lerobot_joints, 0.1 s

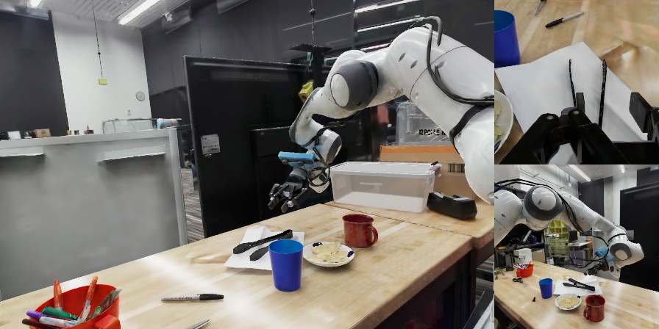R joints -13 46 -22 -82 59 78 36, 603 -100 116, -6 88 -48, 100 8 2, 50. Camera -33 546 373, 76 -64 -13, -65 -76 -7
{"j1.pos": -13.2, "j2.pos": 45.6, "j3.pos": -21.7, "j4.pos": -82.1, "j5.pos": 59.5, "j6.pos": 78.2, "j7.pos": 35.6, "grip.pos": 56}

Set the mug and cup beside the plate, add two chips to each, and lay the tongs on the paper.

{"j1.pos": -13.4, "j2.pos": 42.1, "j3.pos": -21.9, "j4.pos": -82.8, "j5.pos": 58.3, "j6.pos": 75.2, "j7.pos": 38.5, "grip.pos": 56}
